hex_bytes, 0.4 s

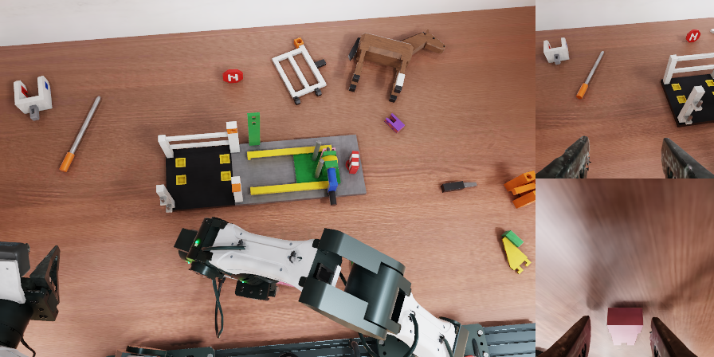R 27 891 105, 43 90 -8, 19 -1 98, 35. L -328 654 112, 6 45 89, 100 0 -6, 40. Camera 910, 1 94 33, 100 -1 0

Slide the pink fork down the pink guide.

7FA8008097FB805800A8D80080080080080080095F
